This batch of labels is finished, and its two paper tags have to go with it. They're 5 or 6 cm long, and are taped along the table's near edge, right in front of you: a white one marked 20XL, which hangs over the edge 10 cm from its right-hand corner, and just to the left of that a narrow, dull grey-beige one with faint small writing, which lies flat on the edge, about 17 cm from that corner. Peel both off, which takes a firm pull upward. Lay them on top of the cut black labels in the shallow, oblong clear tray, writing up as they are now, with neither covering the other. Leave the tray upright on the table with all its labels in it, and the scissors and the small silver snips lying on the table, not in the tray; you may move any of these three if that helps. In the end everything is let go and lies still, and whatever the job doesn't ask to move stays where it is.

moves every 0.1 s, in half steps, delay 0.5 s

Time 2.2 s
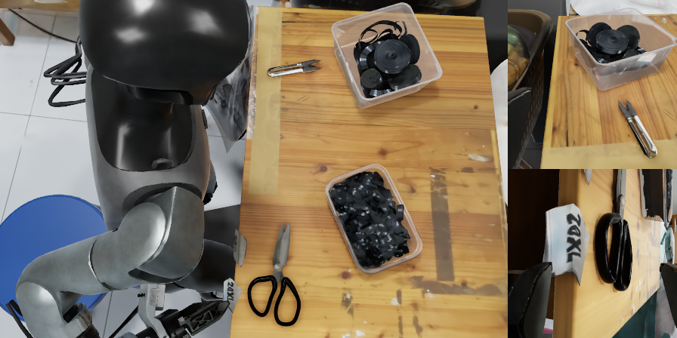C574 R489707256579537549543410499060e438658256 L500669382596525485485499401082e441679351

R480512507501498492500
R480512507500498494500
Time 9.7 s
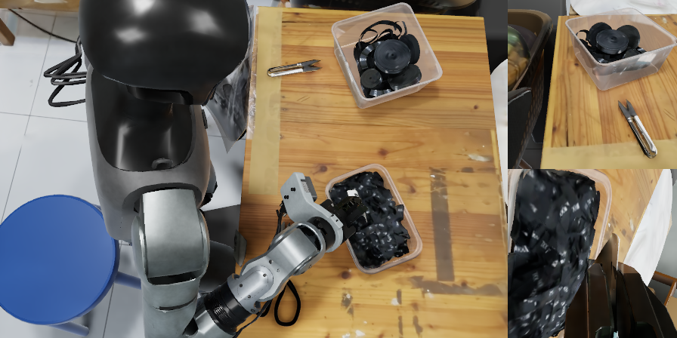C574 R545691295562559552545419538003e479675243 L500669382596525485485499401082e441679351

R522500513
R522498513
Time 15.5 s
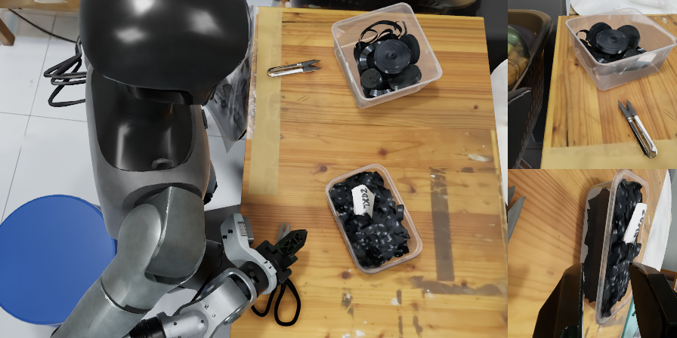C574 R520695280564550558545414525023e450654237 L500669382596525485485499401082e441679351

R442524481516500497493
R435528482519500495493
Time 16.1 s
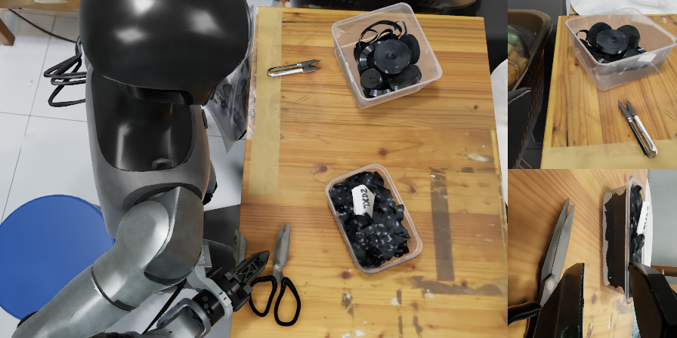C574 R506699274567536564540409510022e444648239 L500669382596525485485499401082e441679351

R473534520505494496500
R473530518503494497500
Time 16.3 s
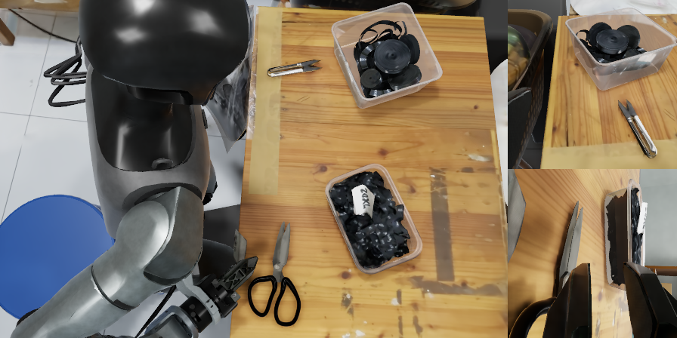C574 R501701272568531566537407505017e443649240 L500669382596525485485499401082e441679351

R476526515502494499500
R478522514502496499500
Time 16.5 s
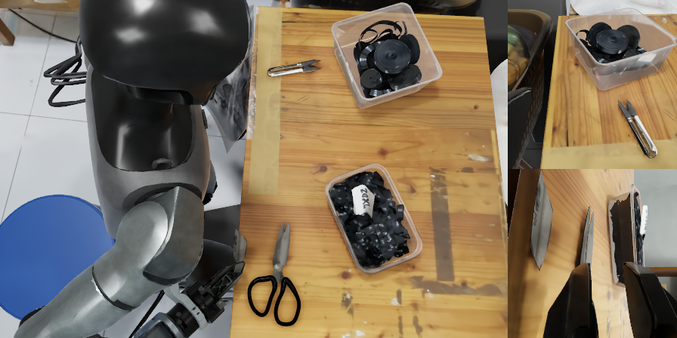C574 R497703271568526568535406501017e444651240 L500669382596525485485499401082e441679351

R481518511503496500500
R481516511e509506495
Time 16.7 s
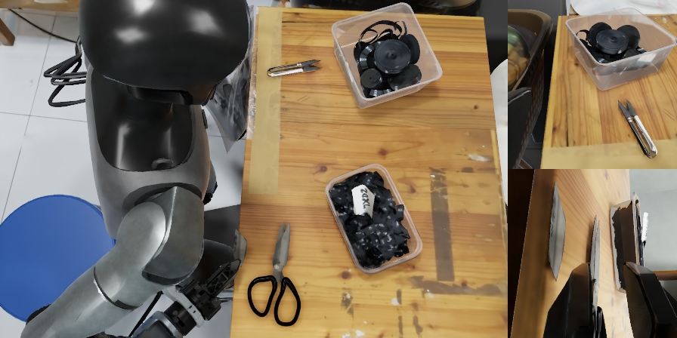C574 R496705273568522570532405499017e445654241 L500669382596525485485499401082e441679351

R481516511503498500500e510506494
R482516510503498500500
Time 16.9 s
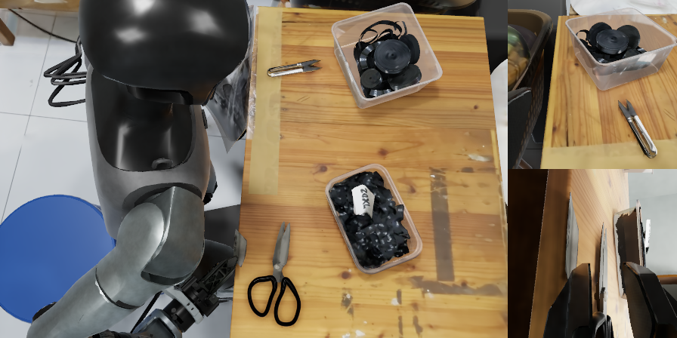C574 R495708274567520571530405499017e445656242 L500669382596525485485499401082e441679351

R487512506
R485508504
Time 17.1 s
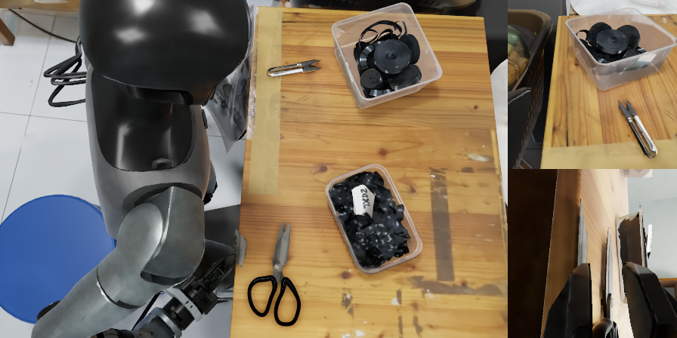C574 R494709275567519572528404499017e446657242 L500669382596525485485499401082e441679351

R487504503
R487504503
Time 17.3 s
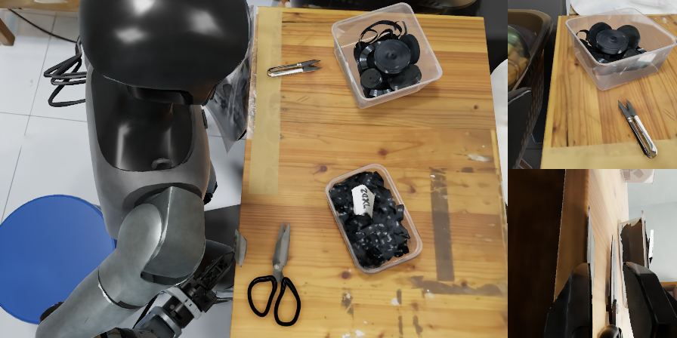C574 R493710276565518573527404499017e447658242 L500669382596525485485499401082e441679351

R487504503
R487504503
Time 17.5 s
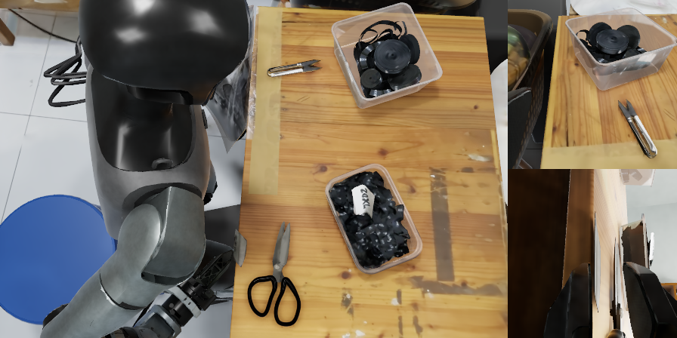C574 R493711277566516574526403498017e448659241 L500669382596525485485499401082e441679351

R490502503
R493502501
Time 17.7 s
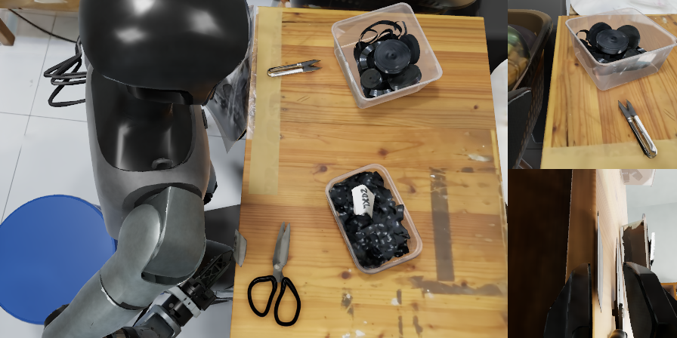C574 R493711277566516574526403498017e448659241 L500669382596525485485499401082e441679351

R496500501
hold
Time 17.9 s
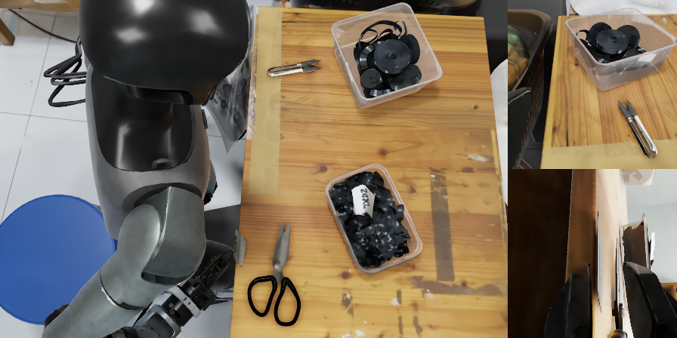C574 R493711277566516574526403498017e448659241 L500669382596525485485499401082e441679351

hold
hold
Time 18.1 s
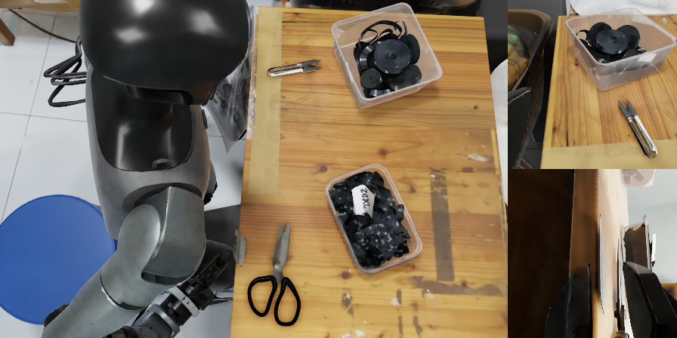C574 R492712277565517574527404498017e448659242 L500669382596525485485499401082e441679351

hold
R507502505
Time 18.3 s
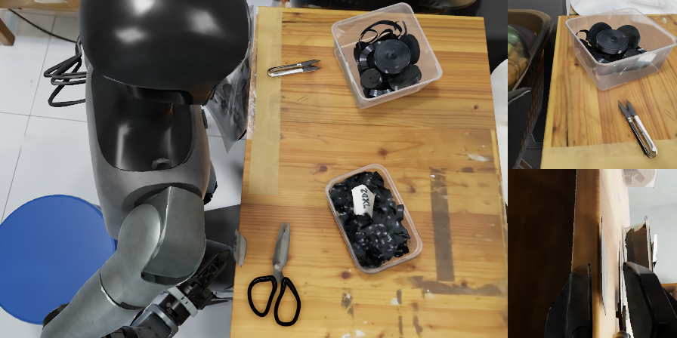C574 R492712277565517574527404498017e448659242 L500669382596525485485499401082e441679351

R512504511
R516504513
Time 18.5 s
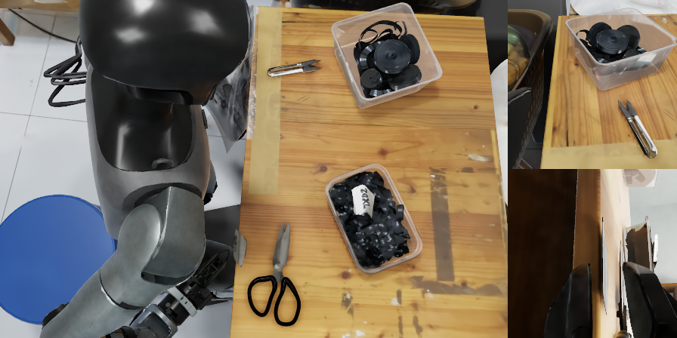C574 R491712277565517574528404498017e448659242 L500669382596525485485499401082e441679351

R519502516
R520502514
R522502513
R515502508502502499493e512504493
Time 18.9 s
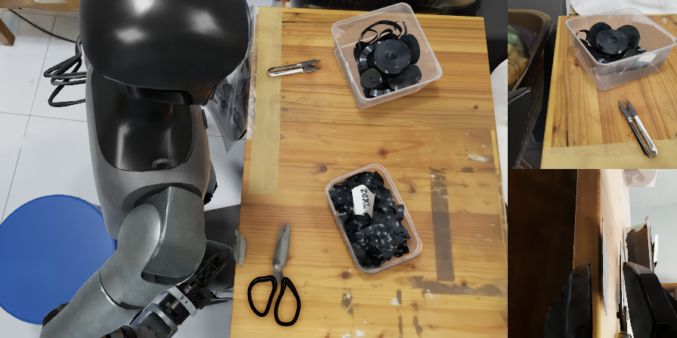C574 R492712277565517574528404498017e448659242 L500669382596525485485499401082e441679351

R508500504502502499493e509500489
R506500500500502500486
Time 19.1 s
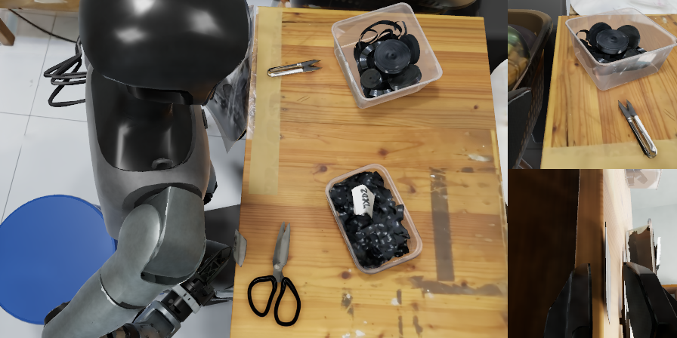C574 R493713279565518574528404499017e448660242 L500669382596525485485499401082e441679351

R506500498499502498489
R506500498
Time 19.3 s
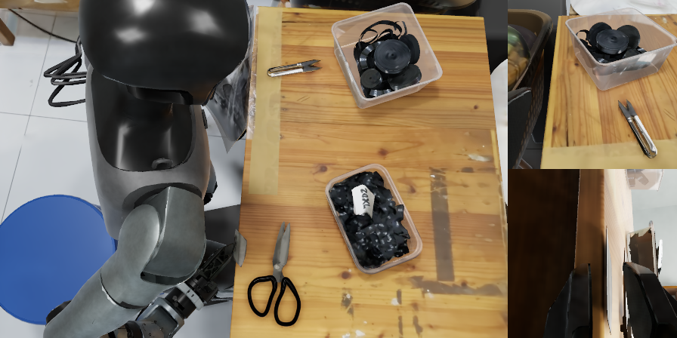C574 R494713280564518574528404499017e448661242 L500669382596525485485499401082e441679351

R506498498
R506498498
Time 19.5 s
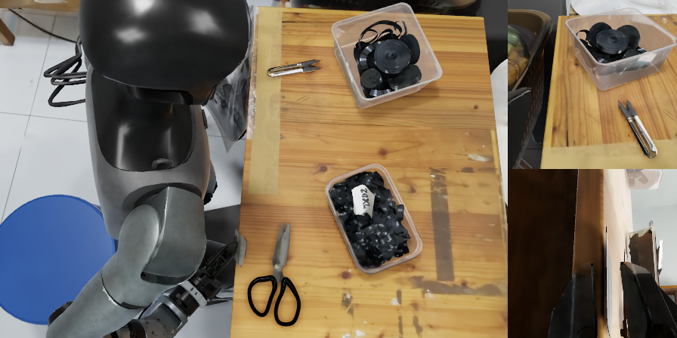C574 R495713281565517574528404499012e449661242 L500669382596525485485499401082e441679351

R504498499
R504486499
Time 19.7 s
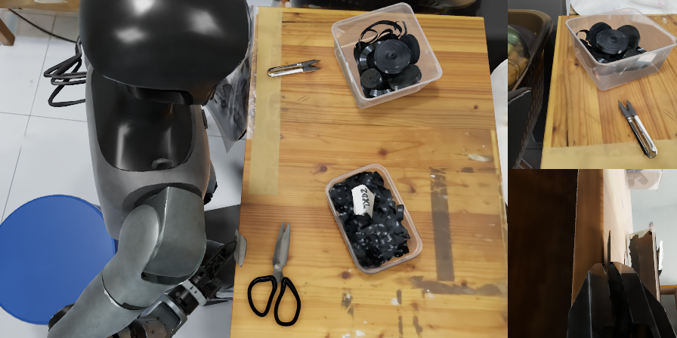C574 R495713281565517574528404498001e449661242 L500669382596525485485499401082e441679351

R504474499
R507450499502500509500
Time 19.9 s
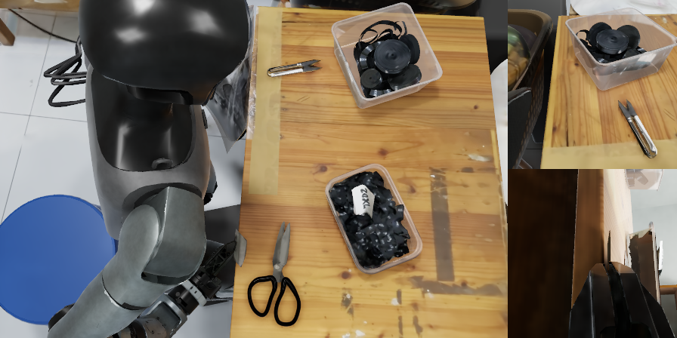C574 R495713281565517574528404498001e449661242 L500669382596525485485499401082e441679351

R510432497505502519500
R526440499505500527500
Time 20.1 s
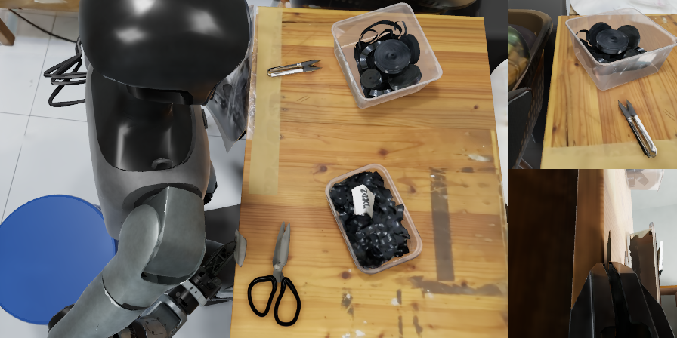C574 R495713281565518574528404498001e449661241 L500669382596525485485499401082e441679351

R551446504508500525500
R539466503507500515500
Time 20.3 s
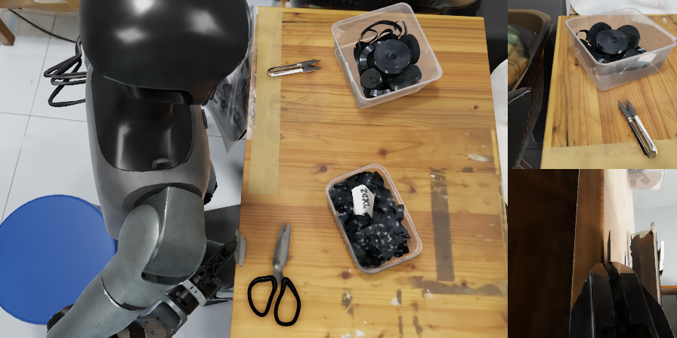C574 R495713281565519574528404500001e449660241 L500669382596525485485499401082e441679351

R515482503505500506500
R501494502
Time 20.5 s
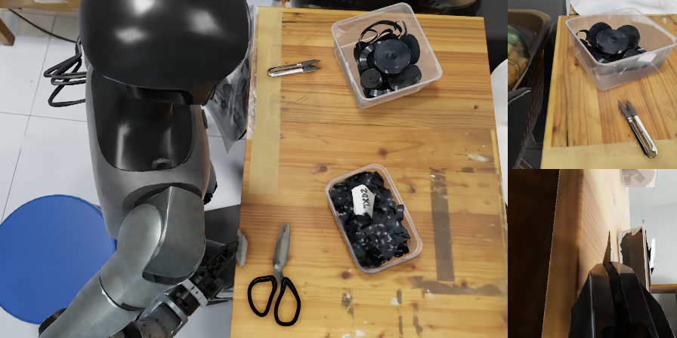C574 R495708280565521573531405500001e448656240 L500669382596525485485499401082e441679351

hold
hold
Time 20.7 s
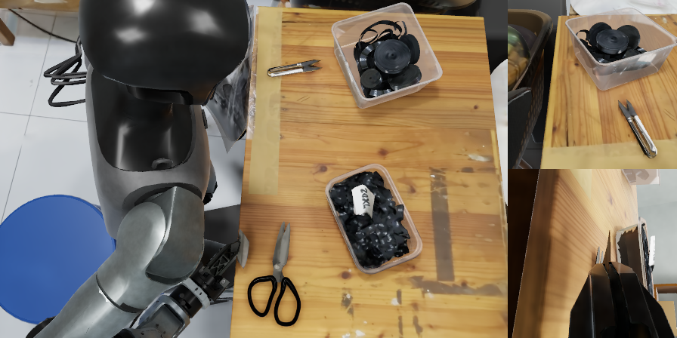C574 R498704280562526574539408499001e447651237 L500669382596525485485499401082e441679351

R527488504487498500500
R555478506472496500500
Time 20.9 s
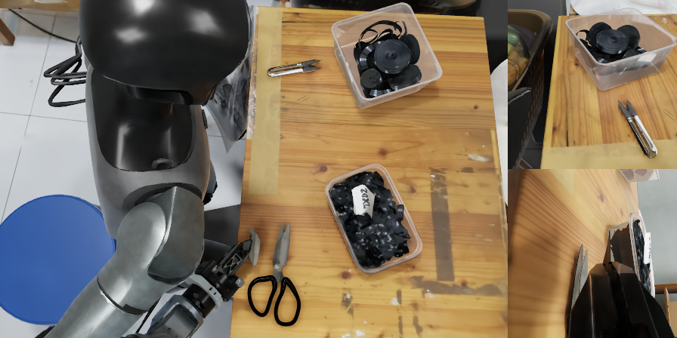C574 R501701280562527574543410498001e449650235 L500669382596525485485499401082e441679351

R556474505473498496500
R562472505471498496500
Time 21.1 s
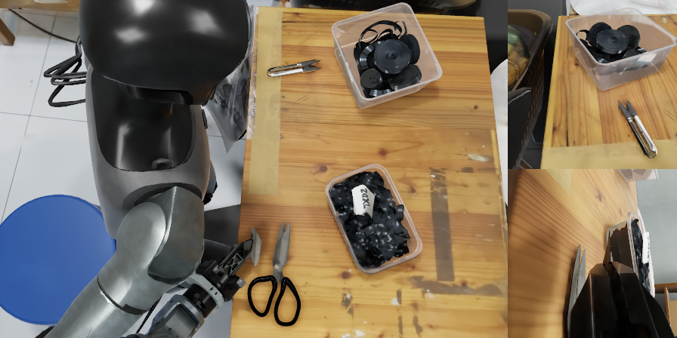C574 R502701280562527574543410497001e449650235 L500669382596525485485499401082e441679351

R568474506466498497500
R563474507472498495500
R565474506475498495500
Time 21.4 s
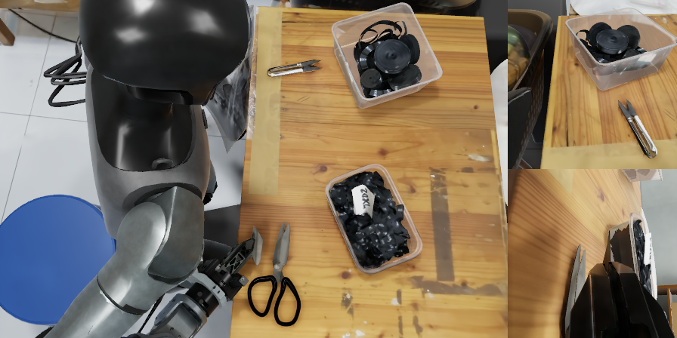C574 R504700280560531573544410502001e449649235 L500669382596525485485499401082e441679351

R572478505473498499500
R582474507472498498500
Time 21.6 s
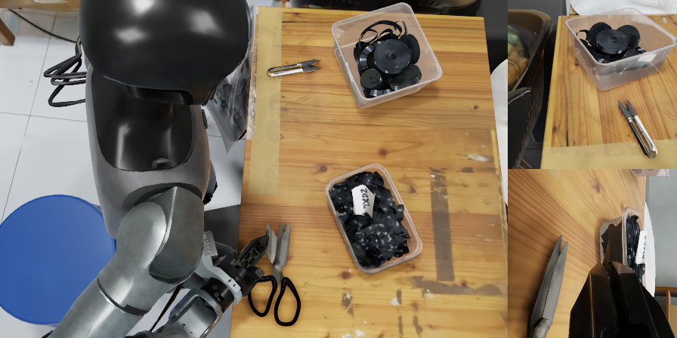C574 R509698281560538571543411511001e450649234 L500669382596525485485499401082e441679351

R582480507476502502500
R582486504480504504500
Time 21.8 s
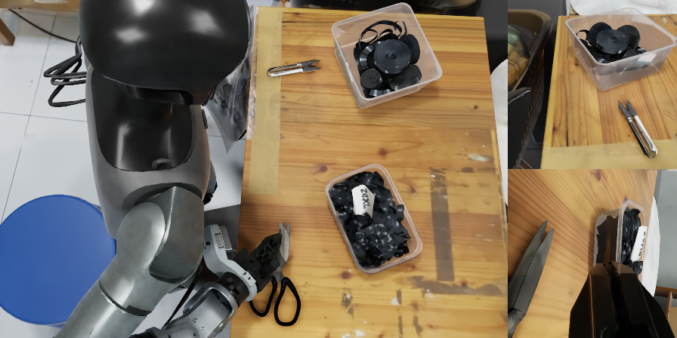C574 R514696282559544567543412520001e452650233 L500669382596525485485499401082e441679351

R580490505484506506500
R557496499488506505500
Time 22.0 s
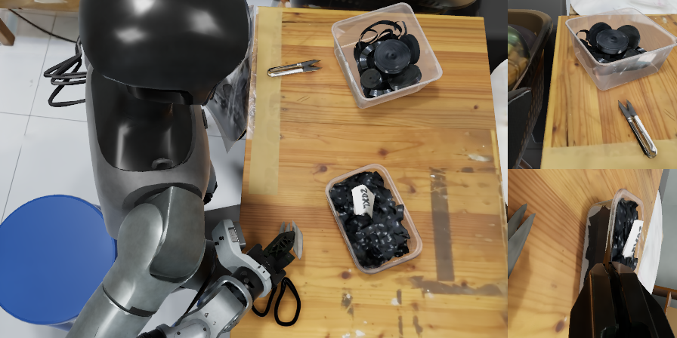C574 R520695282559549564542413528001e455652232 L500669382596525485485499401082e441679351

R557502499490506506500
R567504501491506505500
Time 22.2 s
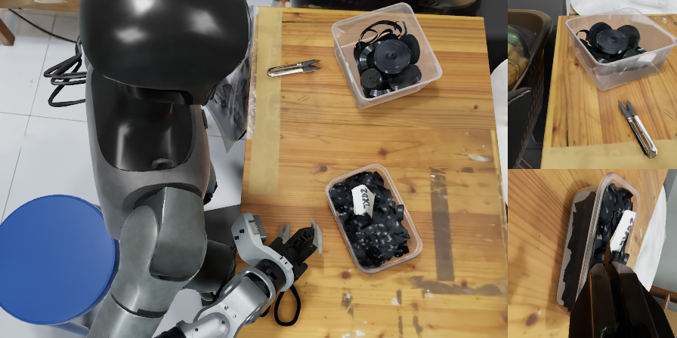C574 R527693283558554561541416535001e462655230 L500669382596525485485499401082e441679351

R576500504493506504500e572524520
R560506499494508505500
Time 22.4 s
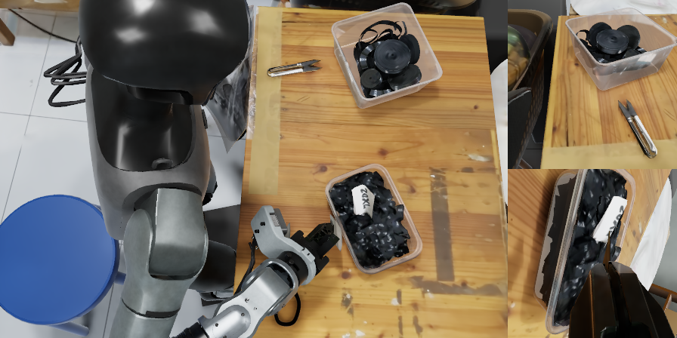C574 R534691284558558558542418540001e469659230 L500669382596525485485499401082e441679351

R544514500495506504500
R534518500
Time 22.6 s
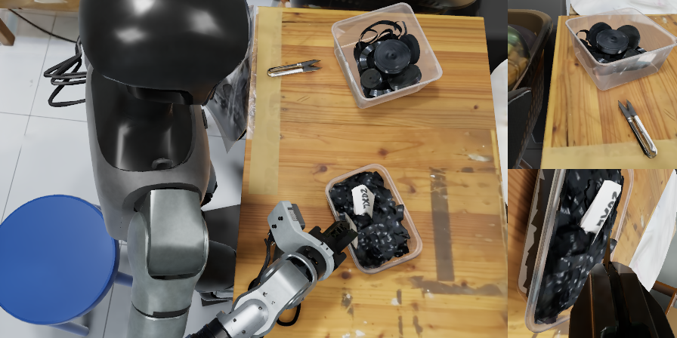C574 R539691285557561555544421542001e476661230 L500669382596525485485499401082e441679351

R531516500
R530508501
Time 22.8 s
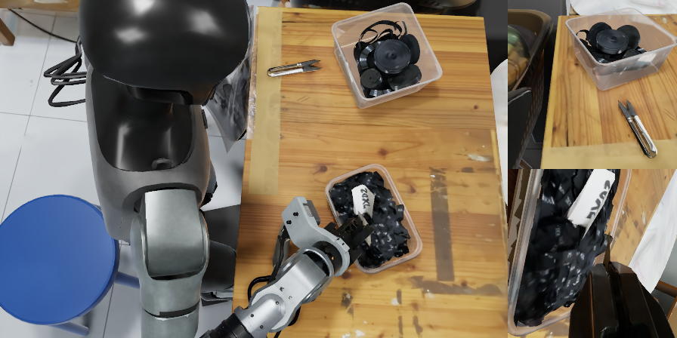C574 R545691286557563553545422543001e481663231 L500669382596525485485499401082e441679351

R528502502498502494500
R525500502498502494500
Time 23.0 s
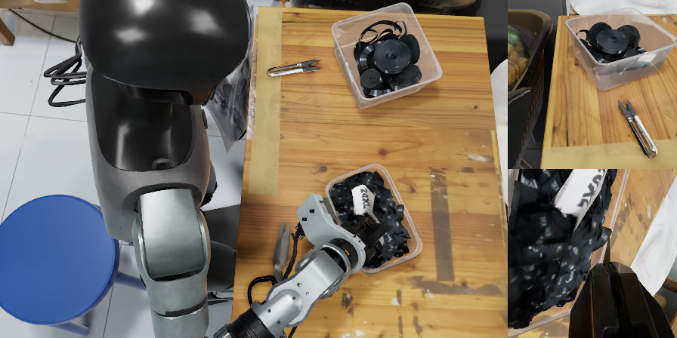C574 R549692286556565551548424544000e486664233 L500669382596525485485499401082e441679351

R525498502498502494500
R527498501499502493500
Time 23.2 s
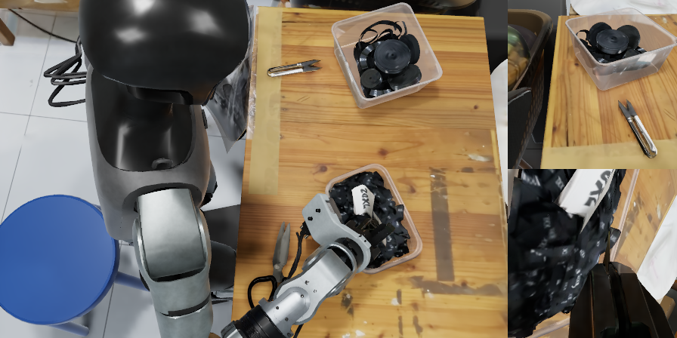C574 R551695286555567550551426544000e488665234 L500669382596525485485499401082e441679351

R528496502499502493500
R524494501499502493500
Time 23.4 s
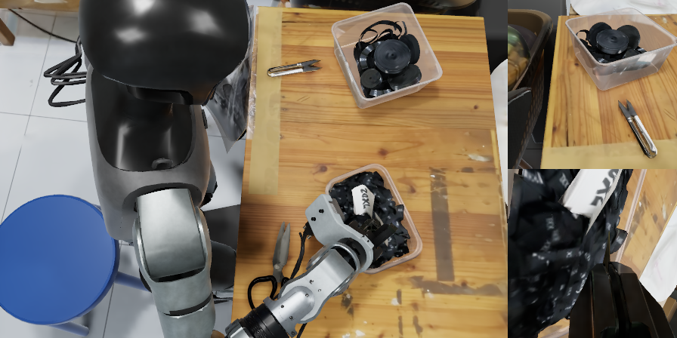C574 R552697286554568550551426544000e489666235 L500669382596525485485499401082e441679351

R520488502501502492500
R517484501501500492500
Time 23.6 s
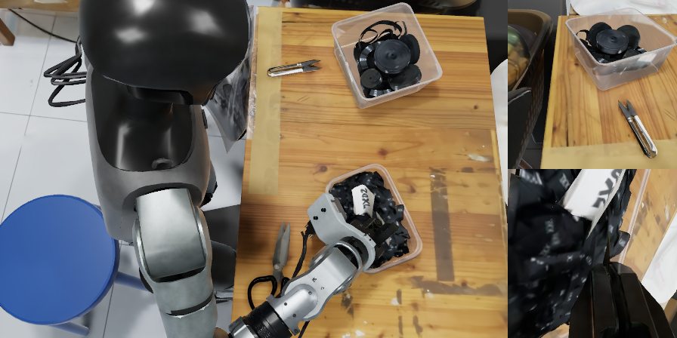C574 R553698287554568549552427544000e490666236 L500669382596525485485499401082e441679351

R517484501501500492500
R517484501499500493500
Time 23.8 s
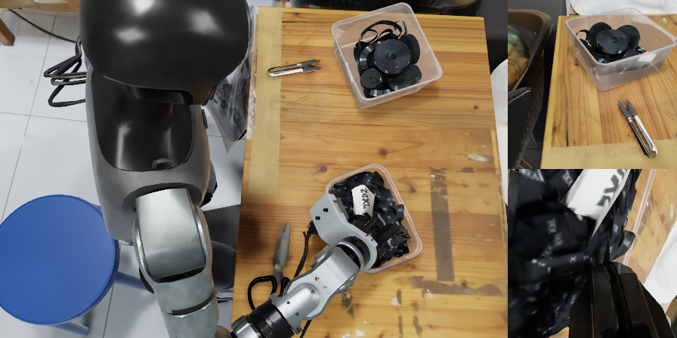C574 R554700287554569549552427544000e490667236 L500669382596525485485499401082e441679351

R517484499498502491500
R514486498499502493500
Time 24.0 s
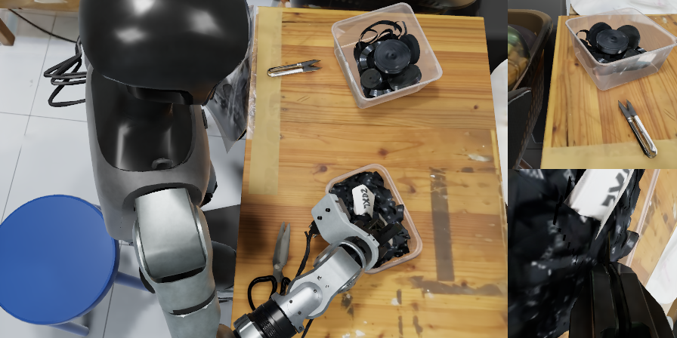C574 R554701287554569549553427544000e491667236 L500669382596525485485499401082e441679351

R509490498
R504492502
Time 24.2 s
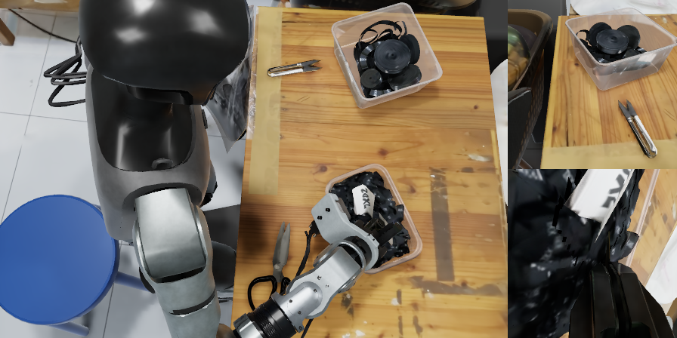C574 R554701287554569549553427544000e491667237 L500669382596525485485499401082e441679351

R503494503
R503496503
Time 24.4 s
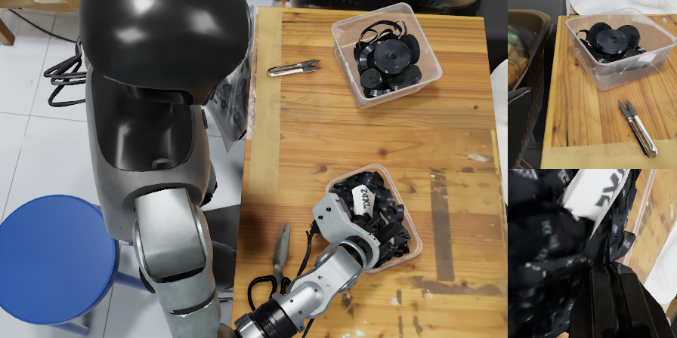C574 R555700287555568549552427544000e491667237 L500669382596525485485499401082e441679351

hold
hold
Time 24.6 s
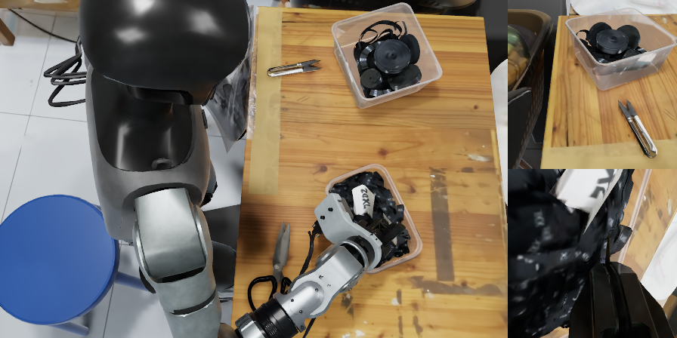C574 R556699287556568548551426544000e491667237 L500669382596525485485499401082e441679351

hold
R500498500500500500514
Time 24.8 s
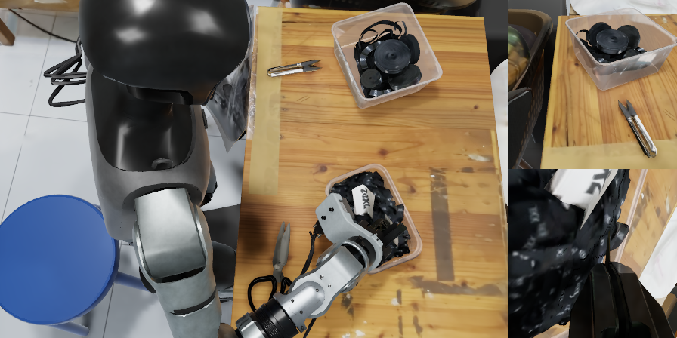C574 R556699287556567548551426544000e491667237 L500669382596525485485499401082e441679351

R500494500500500500511
R501492502500500500517
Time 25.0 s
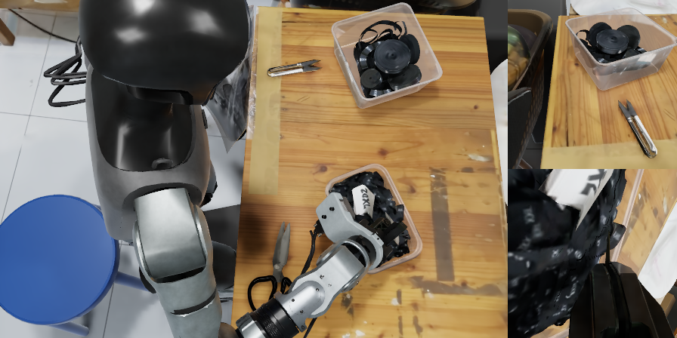C574 R557699287557567548550426544000e492667237 L500669382596525485485499401082e441679351

R501492502500500500510
R484496484498500501506
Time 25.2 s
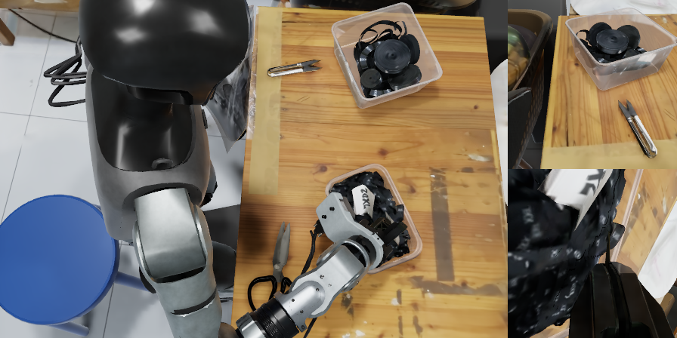C574 R557699287557567548550426544000e492667237 L500669382596525485485499401082e441679351

R464498470
R454488455501500502507
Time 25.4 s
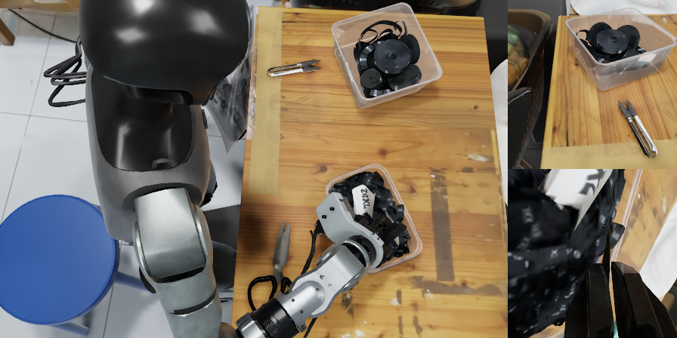C574 R557698287557567548550425544007e492667237 L500669382596525485485499401082e441679351

R456472448502498499507
R459452433503498497518
